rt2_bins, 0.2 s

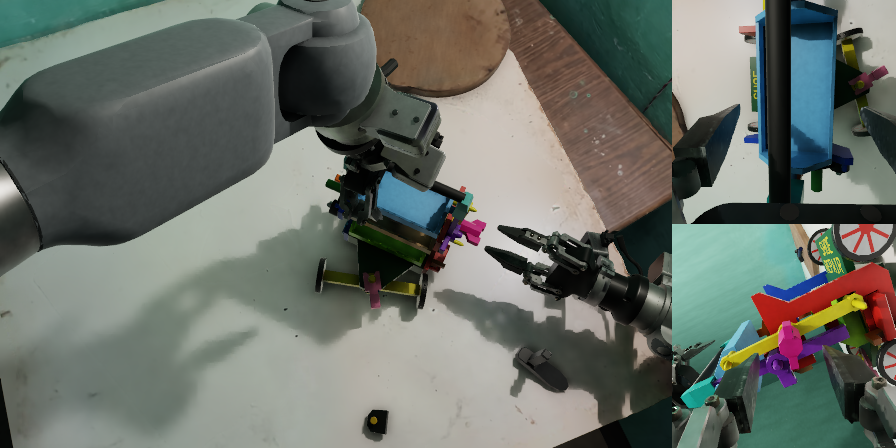R 455 -64 123, 37 93 0, -30 12 -95, 48. L 481 88 232, 6 -30 -95, -90 39 -18, 84. Camera 183 140 922, 33 2 -94, 6 -100 0

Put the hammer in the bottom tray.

0 125 122 129 122 113 128 117 134 140 138 130 125 130 126
